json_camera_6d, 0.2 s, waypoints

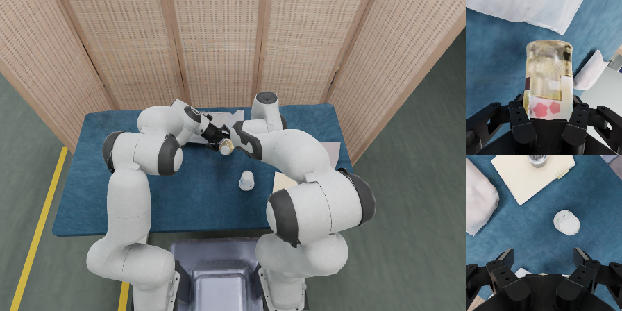R 104 -27 1186, -1 49 87, -72 60 -35, 85. L -20 -48 1335, 74 50 44, 65 -69 -31, 55. Camera 1225, 1 -52 -86
{"right": {"position": [0.104, -0.027, 1.186], "rotation": [0.697, 0.630, -0.342, -0.717, 0.603, -0.350], "gripper": 0.085}, "left": {"position": [-0.020, -0.048, 1.335], "rotation": [-0.152, -0.519, 0.841, 0.655, -0.690, -0.307], "gripper": 0.055}}

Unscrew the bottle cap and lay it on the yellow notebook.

{"right": {"position": [0.070, -0.052, 1.186], "rotation": [0.584, 0.699, -0.413, -0.812, 0.498, -0.305], "gripper": 0.085}, "left": {"position": [-0.033, -0.042, 1.318], "rotation": [-0.278, -0.298, 0.913, 0.528, -0.841, -0.114], "gripper": 0.040}}
